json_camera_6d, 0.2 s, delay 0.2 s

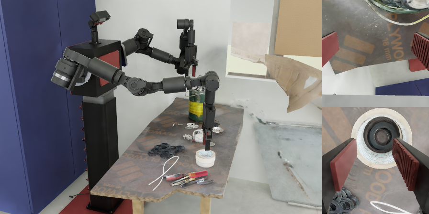R 224 188 1667, 0 89 45, 6 45 -89, 45. L 197 -194 2278, 0 94 34, -56 28 -78, 86. Camera 849, 0 -94 -34
{"right": {"position": [0.224, 0.188, 1.667], "rotation": [0.998, -0.024, 0.059, 0.064, 0.447, -0.892], "gripper": 0.045}, "left": {"position": [0.197, -0.194, 2.278], "rotation": [0.829, 0.189, -0.526, -0.559, 0.282, -0.780], "gripper": 0.086}}

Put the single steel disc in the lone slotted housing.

{"right": {"position": [0.224, 0.188, 1.667], "rotation": [0.998, -0.025, 0.060, 0.064, 0.447, -0.892], "gripper": 0.046}, "left": {"position": [0.179, -0.186, 2.254], "rotation": [0.772, 0.247, -0.586, -0.636, 0.288, -0.716], "gripper": 0.086}}
